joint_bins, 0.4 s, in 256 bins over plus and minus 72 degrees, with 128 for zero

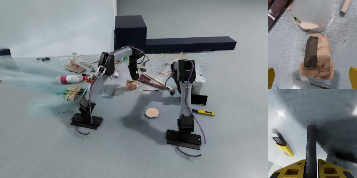R joints 11 130 100 -85 27 -79, 347 -319 49, -28 -52 -81, 94 1 -33, 10. L joints -27 135 132 -81 -3 37, 428 98 117, 12 0 -99, -90 -43 -11, 89. Camera -698 -183 850, 78 19 -60, 24 -97 -1

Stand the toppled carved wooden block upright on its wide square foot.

129 127 128 124 129 128 105 128 128 128 128 128 128 242
